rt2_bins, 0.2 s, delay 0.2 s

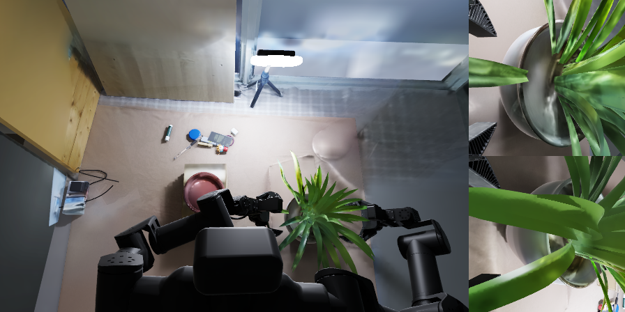R 280 -368 76, 0 73 -69, 100 0 0, 106. L 280 -178 76, 1 -73 -68, -100 0 -1, 108. Camera 44 -1 1245, 37 1 -93, 6 -100 1

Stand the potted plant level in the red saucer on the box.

0 128 140 116 128 128 128 27 127 118 116 127 129 128 26
